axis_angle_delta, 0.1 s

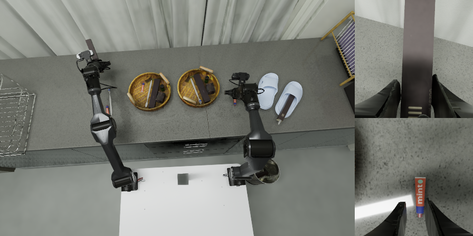R 400 -317 84, 36 -5 -93, -14 -99 0, 17. L 618 433 131, 73 22 -65, 29 -96 1, 27. Camera -43 -8 1017, 33 2 -94, -5 -100 -3

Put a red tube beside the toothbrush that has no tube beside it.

right position: -0.2 -0.9 -1.1; rotation: 0.34 0.69 -0.64 1.3; gripper: 1.6
left position: 0.0 0.0 0.0; rotation: 0.58 -0.81 0.07 0.1; gripper: 2.5
